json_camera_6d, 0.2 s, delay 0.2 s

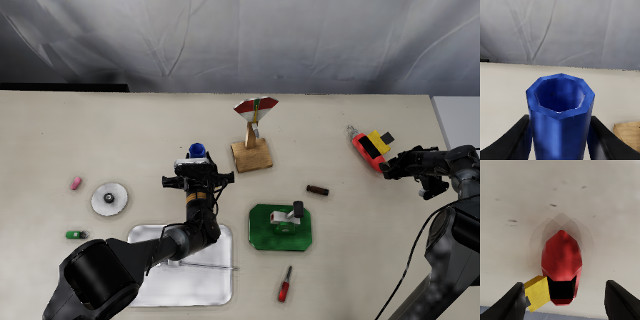R 410 7 985, -29 -1 96, -89 38 -26, 58. L -102 -4 895, -10 -69 71, 100 -6 8, 39. Camera 926, 4 -48 -88
{"right": {"position": [0.410, 0.007, 0.985], "rotation": [0.365, 0.924, 0.115, -0.886, 0.383, -0.262], "gripper": 0.058}, "left": {"position": [-0.102, -0.004, 0.895], "rotation": [0.012, -0.718, -0.695, 0.995, -0.060, 0.078], "gripper": 0.039}}

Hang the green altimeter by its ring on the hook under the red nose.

{"right": {"position": [0.399, 0.007, 1.032], "rotation": [0.369, 0.922, 0.116, -0.885, 0.387, -0.260], "gripper": 0.058}, "left": {"position": [-0.102, -0.002, 0.894], "rotation": [0.012, -0.718, -0.696, 0.995, -0.060, 0.079], "gripper": 0.060}}
